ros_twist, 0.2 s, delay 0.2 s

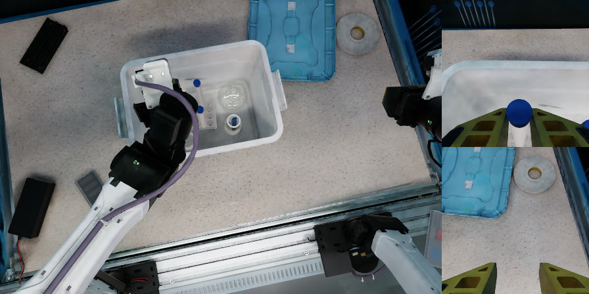R 290 -375 230, 66 -9 -75, -14 -99 0, 29. L 407 84 200, 86 0 -51, 2 -100 2, 14. Camera 172 13 761, 15 -3 -99, -20 -98 0

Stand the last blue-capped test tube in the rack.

right_twist: {linear: {x: 0.000, y: 0.000, z: 0.000}, angular: {x: 0.00, y: 0.00, z: 0.00}}
right_gripper: {position: 0.030}
left_twist: {linear: {x: -0.003, y: 0.004, z: -0.027}, angular: {x: 0.02, y: 0.02, z: 0.00}}
left_gripper: {position: 0.007}
